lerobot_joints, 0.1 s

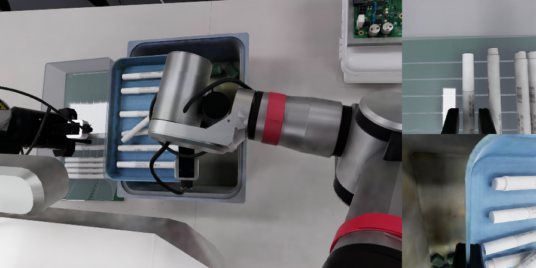R joints -57 -27 63 -104 135 -81 -13, 240 31 154, -1 23 -97, -4 97 23, 2. L joints -30 65 -59 -66 -59 -38 22, 233 353 28, 3 -42 -91, -100 -6 0, 19. Camera 134 -186 856, 13 26 -96, 7 -96 -26
{"right_j1.pos": -56.8, "right_j2.pos": -26.9, "right_j3.pos": 63.0, "right_j4.pos": -103.8, "right_j5.pos": 134.6, "right_j6.pos": -81.1, "right_j7.pos": -13.0, "right_grip.pos": 3, "left_j1.pos": -29.9, "left_j2.pos": 64.6, "left_j3.pos": -59.2, "left_j4.pos": -66.2, "left_j5.pos": -58.7, "left_j6.pos": -38.0, "left_j7.pos": 22.3, "left_grip.pos": 22}

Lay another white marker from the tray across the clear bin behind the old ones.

{"right_j1.pos": -56.8, "right_j2.pos": -26.9, "right_j3.pos": 63.0, "right_j4.pos": -103.8, "right_j5.pos": 134.6, "right_j6.pos": -81.1, "right_j7.pos": -13.0, "right_grip.pos": 0, "left_j1.pos": -29.7, "left_j2.pos": 72.1, "left_j3.pos": -60.2, "left_j4.pos": -77.5, "left_j5.pos": -60.2, "left_j6.pos": -35.8, "left_j7.pos": 15.5, "left_grip.pos": 31}
